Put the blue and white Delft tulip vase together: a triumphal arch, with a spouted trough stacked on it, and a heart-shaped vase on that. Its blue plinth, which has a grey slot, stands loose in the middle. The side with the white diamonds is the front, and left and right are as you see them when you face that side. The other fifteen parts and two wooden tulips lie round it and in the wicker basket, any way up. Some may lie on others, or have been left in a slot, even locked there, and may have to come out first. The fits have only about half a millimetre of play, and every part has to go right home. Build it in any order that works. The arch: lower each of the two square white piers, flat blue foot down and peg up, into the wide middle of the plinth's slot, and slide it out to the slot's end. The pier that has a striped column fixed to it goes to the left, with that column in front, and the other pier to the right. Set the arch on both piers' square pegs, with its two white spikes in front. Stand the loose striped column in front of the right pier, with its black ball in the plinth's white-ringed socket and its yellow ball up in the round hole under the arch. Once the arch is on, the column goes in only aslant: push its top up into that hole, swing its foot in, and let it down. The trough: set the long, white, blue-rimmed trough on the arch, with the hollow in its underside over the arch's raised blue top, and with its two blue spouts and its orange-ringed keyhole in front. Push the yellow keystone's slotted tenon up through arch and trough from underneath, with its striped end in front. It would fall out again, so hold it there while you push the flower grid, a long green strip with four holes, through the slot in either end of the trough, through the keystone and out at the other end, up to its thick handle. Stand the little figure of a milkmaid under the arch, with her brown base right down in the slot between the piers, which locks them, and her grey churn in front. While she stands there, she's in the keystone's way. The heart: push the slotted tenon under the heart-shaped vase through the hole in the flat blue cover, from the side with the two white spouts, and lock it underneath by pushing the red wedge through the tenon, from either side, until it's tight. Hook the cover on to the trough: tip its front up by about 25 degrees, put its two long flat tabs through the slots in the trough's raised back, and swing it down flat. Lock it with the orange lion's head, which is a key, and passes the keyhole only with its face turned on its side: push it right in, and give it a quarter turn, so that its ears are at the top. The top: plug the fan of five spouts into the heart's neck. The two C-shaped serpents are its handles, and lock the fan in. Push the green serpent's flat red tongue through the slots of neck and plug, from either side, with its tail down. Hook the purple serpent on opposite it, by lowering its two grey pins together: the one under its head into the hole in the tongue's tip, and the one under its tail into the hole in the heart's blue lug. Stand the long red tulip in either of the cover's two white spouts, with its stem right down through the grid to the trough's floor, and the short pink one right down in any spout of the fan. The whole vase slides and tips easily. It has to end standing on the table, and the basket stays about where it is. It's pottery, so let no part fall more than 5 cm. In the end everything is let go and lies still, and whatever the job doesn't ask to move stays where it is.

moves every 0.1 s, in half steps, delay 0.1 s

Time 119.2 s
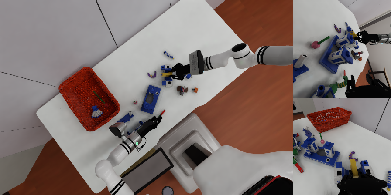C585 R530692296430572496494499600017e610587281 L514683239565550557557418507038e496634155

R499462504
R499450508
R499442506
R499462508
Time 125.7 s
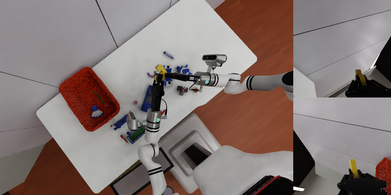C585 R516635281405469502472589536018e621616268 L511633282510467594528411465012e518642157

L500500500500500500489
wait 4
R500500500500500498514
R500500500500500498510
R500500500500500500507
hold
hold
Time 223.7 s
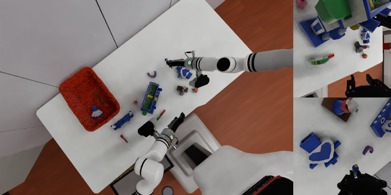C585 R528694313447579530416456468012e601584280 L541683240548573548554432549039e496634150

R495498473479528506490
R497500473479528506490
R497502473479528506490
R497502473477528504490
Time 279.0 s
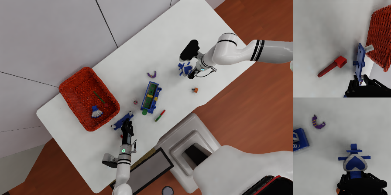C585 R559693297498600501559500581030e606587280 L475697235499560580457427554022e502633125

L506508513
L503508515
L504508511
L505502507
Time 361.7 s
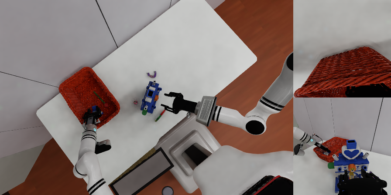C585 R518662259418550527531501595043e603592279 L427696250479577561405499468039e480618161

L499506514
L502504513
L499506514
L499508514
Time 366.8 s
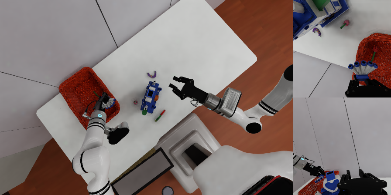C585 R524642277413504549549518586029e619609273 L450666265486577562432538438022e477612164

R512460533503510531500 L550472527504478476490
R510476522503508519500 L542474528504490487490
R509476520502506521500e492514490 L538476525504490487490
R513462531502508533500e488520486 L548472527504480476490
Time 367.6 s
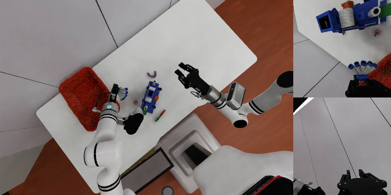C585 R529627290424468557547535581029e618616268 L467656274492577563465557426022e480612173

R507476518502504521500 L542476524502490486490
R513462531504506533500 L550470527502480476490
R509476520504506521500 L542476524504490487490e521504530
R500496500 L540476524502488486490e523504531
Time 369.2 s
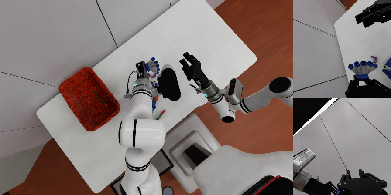C585 R531622294433455559544540581029e615620265 L497637290501576566533561428022e494606195

L554474526498480475490
L543478520501490486490
L537480519500492488490
L537480519499486482490
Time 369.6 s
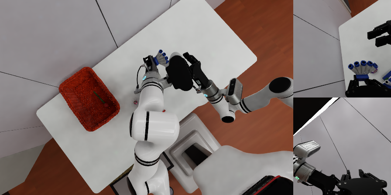C585 R531622294433455559544540581029e615620265 L505633294504576565548556432022e499603200

L543476520501488484490
L526488513501494492490
L521490510501496494490
L521490510499494492490
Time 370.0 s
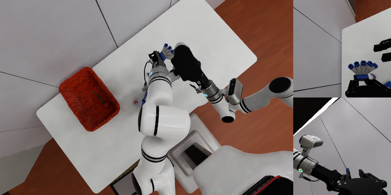C585 R531622294433455559544540581029e615620265 L511630297506575566559551437022e502601202

L525488511499494492490
L521490510499496494490
L517492509501496496490
L515492509501496494490
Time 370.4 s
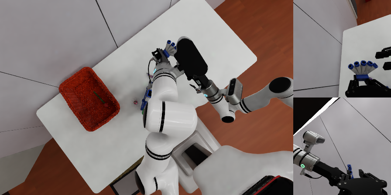C585 R531622294433455559544540581029e615620265 L514628299507575566564547440022e504599204

L517492507501496494490e497488504
L517492507501496494490e497486504
L509490506
L503494505
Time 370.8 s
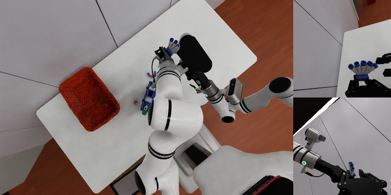C585 R531622294433455559544540581029e615620265 L517627300507574566568545442022e504598205

L504498503
hold
L504498503
L504498503
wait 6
R490492508
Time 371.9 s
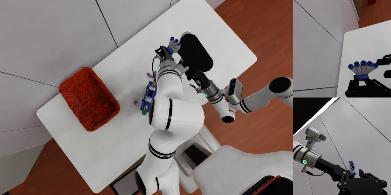C585 R531622294433455559544540581029e615620265 L517627301508574567568545442022e504597205

R481488517
R481488515
R485490514
R488490512
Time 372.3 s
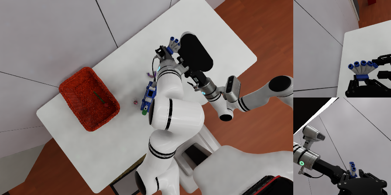C585 R528620296433455559544540580029e614619266 L517626301508574567568545442022e504597205

R488490510
R490492508500498500500
R490494508
R490494510
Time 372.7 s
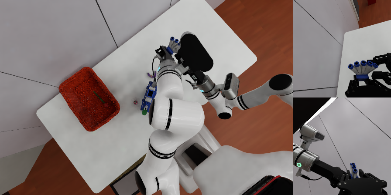C585 R526619298433455559543541581029e613618267 L517627301508574567568545442022e504597205

R490492510
R495494507
hold
hold
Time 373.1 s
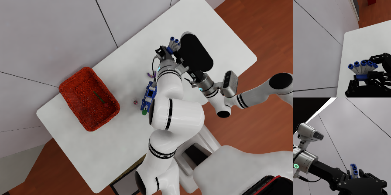C585 R525618299433455559543540581029e612617268 L517627301508574567568545442022e504597205

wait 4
R500500500500500500471
R500500500500500500471
R500500498500500500485
R500500500500500500489
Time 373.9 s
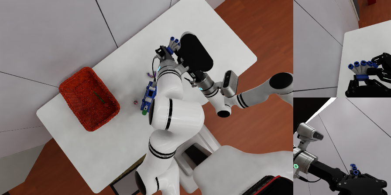C585 R525617300433455558543540581012e612617268 L517627301508574567568545442022e504597205

R500500500500500500489
R500500500500500500489
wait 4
L500500500498500500514
L498500500498500500512
L498498498500500500510
hold
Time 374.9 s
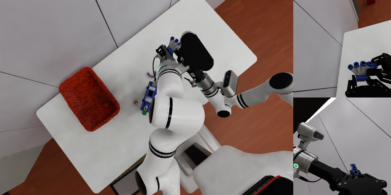C585 R525618300433455559543541581012e612617268 L517627301508575566568545441032e505597205

hold
L496502499
L496502499
L496490487
L494476477
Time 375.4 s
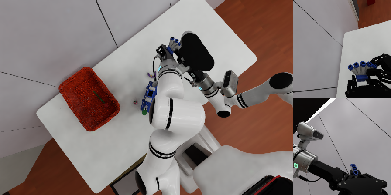C585 R525618300433455559543540581012e612617268 L518626300508575566568545441033e504596205

L492448468
L490426464
L493446481
L497480495
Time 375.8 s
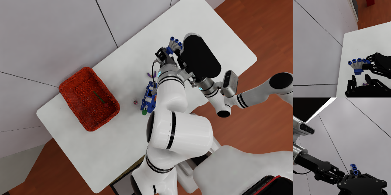C585 R525618300433455559543540581012e612617268 L516616294508575566568544442033e502593205

hold
hold
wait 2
R488498490510494492490 L477494480501510506495
R473496479519490483490 L456488462501522514495
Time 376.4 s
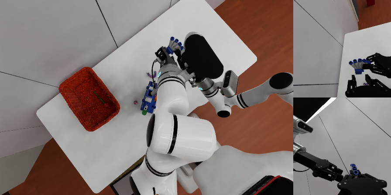C585 R524618299432455557543539582012e612616268 L516615293509574566566546440032e501592204

R477496482517492487490 L451488467502516511500
R477494482517490487490 L453488465502514511500
R471496479521488484490 L449486456503522515500
R479494484519490487490 L453488465502516511500
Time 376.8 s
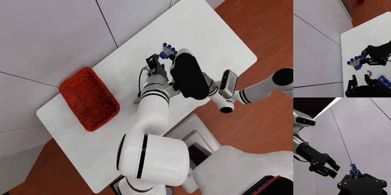C585 R519617295423456546540523589012e612612271 L508612285512574566551553432029e494592200

R477494482519490487490 L451490465502514511500
R471494479523490486490 L449488458503522515500
R477494484518492489490 L453490465504514511500
R477496484518490489490 L453488465504514511500
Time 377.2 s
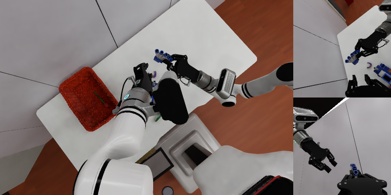C585 R514616291416458534535505594012e610607274 L499610278514574566535558427029e486591194

R471496479523488486490 L451486457503522515500
R477494484518490489490 L453490465502514511500
R477494482520490491490 L453490465502516511500
R472496477524488490490 L449488456504522513500
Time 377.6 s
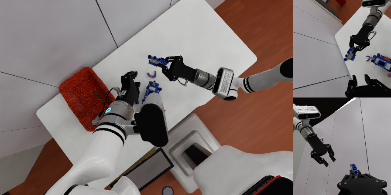C585 R508615287410462521527489596012e609602276 L491607270517574566518563425029e481590188

R477494482520490491490 L454490463503514509500
R475494481522488492490 L477496484
R468496476528484489490 L492500497
R463492471532482490490
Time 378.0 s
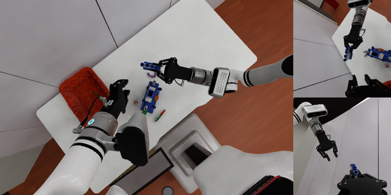C585 R502614281406467504515468594012e605596278 L484606265518574565508565424029e477588184

R463490471532482492490
R479494484519490495490
R482496487517492497490
R479498482519488495490
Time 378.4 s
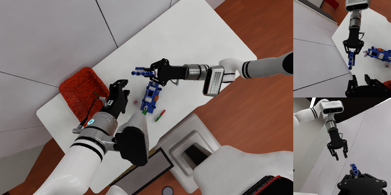C585 R497613277405471491506453588012e601591278 L484606265519574565508565424029e477588184

R477494482519488495490 Le492496488
R486498487513494498490 Le490494486
R489498492508496499490 L496498499
R488500490509494497490
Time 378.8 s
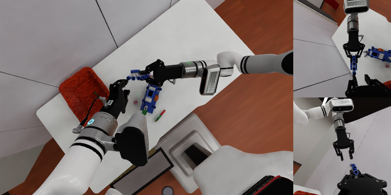C585 R493612274405475482499443582012e598589278 L484606265519574565508565424029e476587182

R486500487511492498490
R488500488511492498490
R488500488509494497490
R488500488509494497490
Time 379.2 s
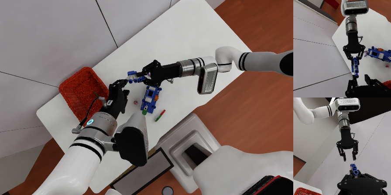C585 R491612273406478476495437578012e596588277 L484606265519574565508565424029e476587182

R491500492506496499490
R497500495
R499502496
hold
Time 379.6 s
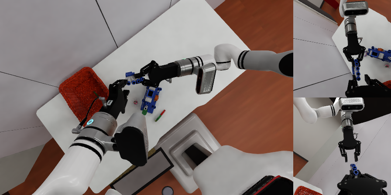C585 R490612272406479473493434575012e595587277 L484606265519574565508565424029e476587182

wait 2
L504510511
L509518520502498502500
L509518518
L508516514
L504516511
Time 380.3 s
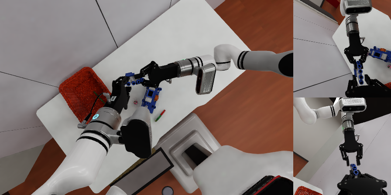C585 R490612271406479473492435575012e595587277 L485608268517573566508566425029e477589183

L504516511
L503512509
L503512509
L503514509
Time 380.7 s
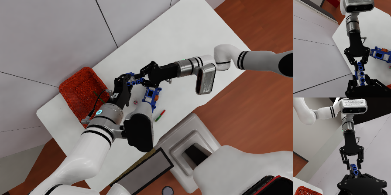C585 R490612271406479473493435575012e594587277 L486610270517573566508566425029e478591184

L503514509
L501508504
L500504500
hold
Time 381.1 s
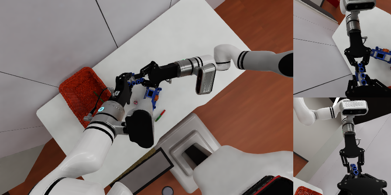C585 R490612271406479473493435575012e594587277 L486612271517573566508566425029e478592185

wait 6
L500500500500500500471
L500500500500500500471
L500500500500500500485
L500498502500500500489
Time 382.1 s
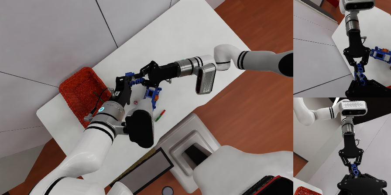C585 R490612271406479473493435575012e594587277 L486612271517574565508565425012e478592185

L500498502500500500489
L500498502500500500489
hold
hold
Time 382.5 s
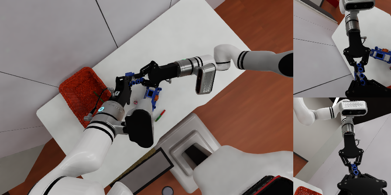C585 R489612271406479473493435575012e594587277 L486612271517574565508565424012e478592185

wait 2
R500500500500500500514
R500500500500500500513
R500500500500500500510
hold
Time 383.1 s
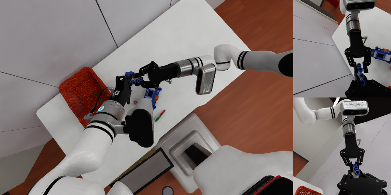C585 R490612271406480472492434575023e595587277 L486612272517574566508565425012e478591185

hold
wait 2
R513502504
R525506509
R530506512
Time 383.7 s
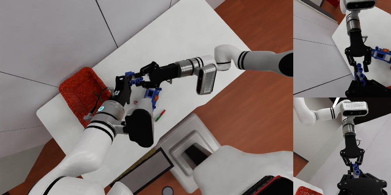C585 R491612271406479473492435575023e595587277 L486612272517574566508565425012e478591185

R526504511
R523502510
R519502509
R515502507
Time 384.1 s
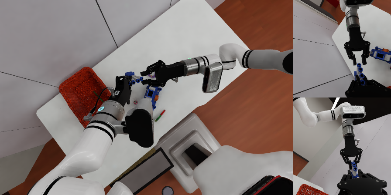C585 R496613273406479473492435575023e598587278 L486612271517574565508565425012e478591185

R515502507
R515502507
R515502507
R509500504
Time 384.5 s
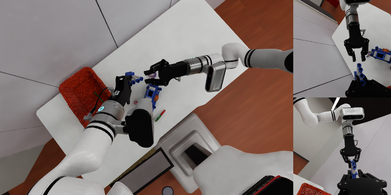C585 R498614274406479473492435575023e600587279 L486612271517574565508565425012e478591185

R506498503
R504498503
hold
hold
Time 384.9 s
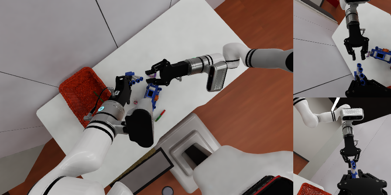C585 R499614274406479473492435575023e600587279 L486612271517574565508565425012e478591185

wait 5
R511528508499502492500 L505506497495492493490
R520556516499506484500 L511510494492482486490
R521558518499508484500 L513510494492484486490
R521554518501508486500 L513510496492486486490
R523560520501508484500 L513510496492482486490
